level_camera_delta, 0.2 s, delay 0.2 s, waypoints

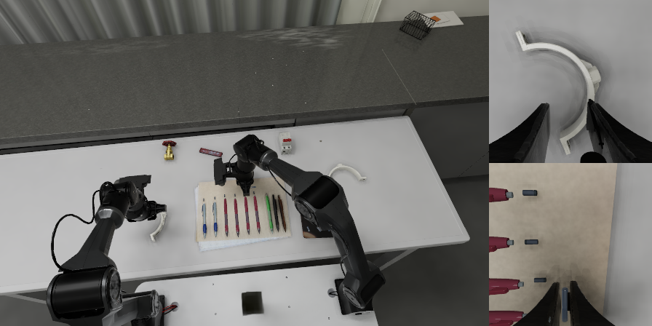R -20 910 469, 0 100 1, -9 -1 100, 4. L -313 855 346, -3 96 27, 100 0 10, 29. Camera 942, -2 85 52, 100 2 0

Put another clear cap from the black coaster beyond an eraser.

R501517501500500499496 L500500500499500499501
